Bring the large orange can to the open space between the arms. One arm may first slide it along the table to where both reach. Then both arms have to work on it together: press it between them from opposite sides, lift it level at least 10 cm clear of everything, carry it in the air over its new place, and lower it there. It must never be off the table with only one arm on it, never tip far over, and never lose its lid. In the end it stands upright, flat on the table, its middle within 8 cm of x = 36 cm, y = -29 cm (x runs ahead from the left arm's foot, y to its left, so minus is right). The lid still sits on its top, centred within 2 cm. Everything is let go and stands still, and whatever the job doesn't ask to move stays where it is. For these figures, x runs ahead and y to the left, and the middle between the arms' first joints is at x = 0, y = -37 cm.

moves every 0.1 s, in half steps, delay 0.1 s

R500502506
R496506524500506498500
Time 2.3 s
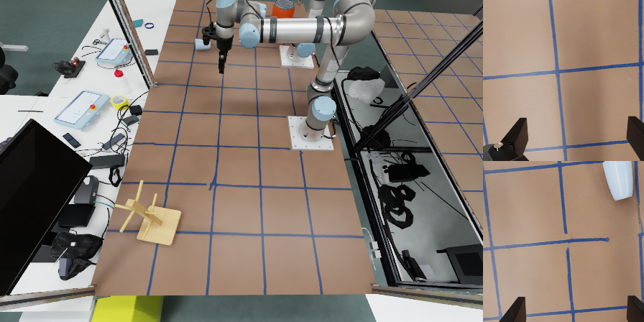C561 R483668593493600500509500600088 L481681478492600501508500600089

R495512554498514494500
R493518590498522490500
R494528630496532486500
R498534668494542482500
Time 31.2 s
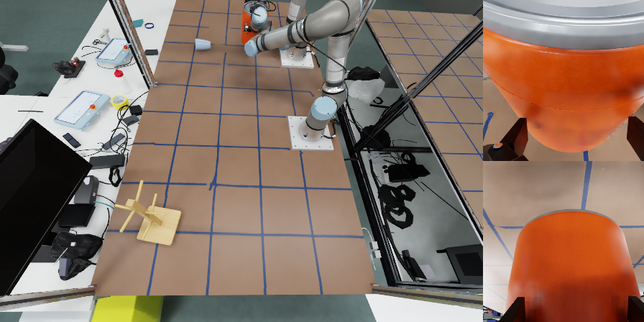C561 R528701636499567426600500499089 L528701602500567574600499500089

R501498446 L499494452
R501498452 L499494456
R501498452 L499494456
R501498452 L499494456
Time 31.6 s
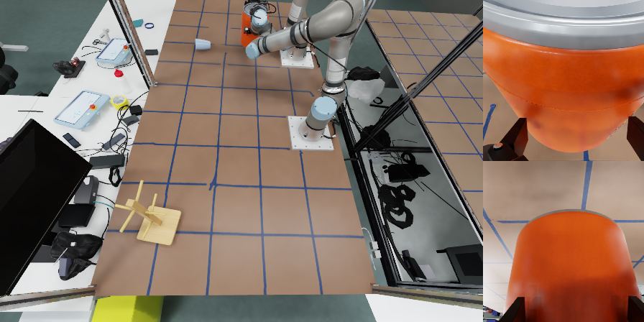C561 R528701631499567426600500499089 L528701596500567574600499500089

R501498450 L499494454
R501498448 L499494452
R501500446 L499494450
R501500446 L499494450
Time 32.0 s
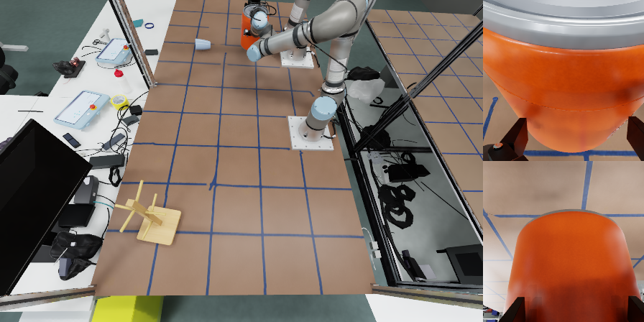C561 R528701625499567426600500499089 L528701591500567574600499500089

R501500446 L499494450
R501500452 L499494458
R501498452 L499496458
R501498452 L499496456
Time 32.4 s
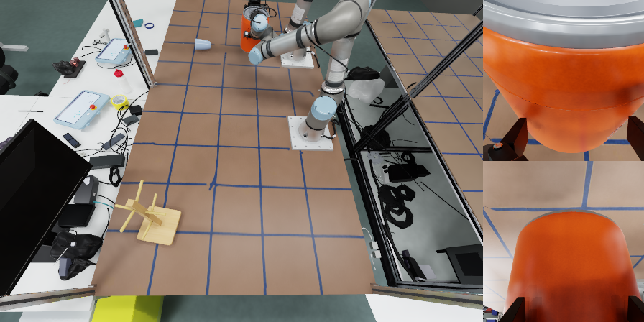C561 R527701619499567426600500499089 L527701585500567574600499500089

R501498450 L499496454
R501498448 L499496452
R501498446 L499494452
R501500446 L499494452
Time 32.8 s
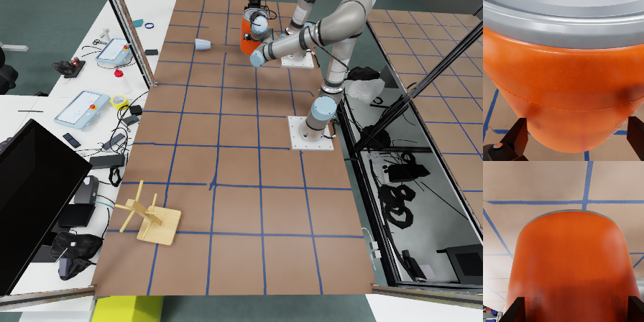C561 R527701614499567426600500499089 L527701579500567574600499500089

R501500446 L499494450
R503500452 L499494458
R503500452 L499494458
R503498452 L499496458
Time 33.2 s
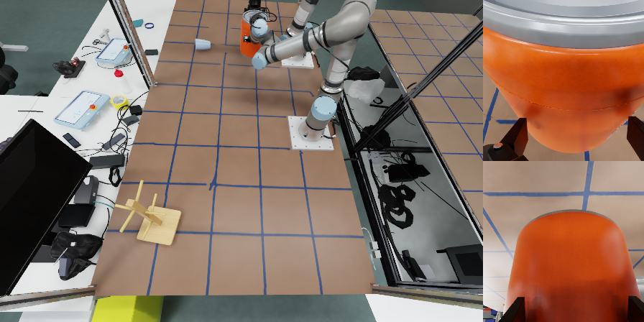C561 R527701608499567426600500499089 L527701574500567574600499500089

R501498450 L499496454
R501498448 L499496452
R501498446 L499496452
R501500446 L499496452
